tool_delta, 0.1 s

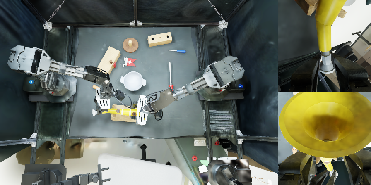R -32 955 93, -50 87 -6, -9 -12 -99, 40. L -213 927 94, -27 75 -60, 34 -51 -79, 16. Camera 1058, 1 98 21, 100 -1 0

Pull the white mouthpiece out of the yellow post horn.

R514492509502505501460 L483501500500500501484
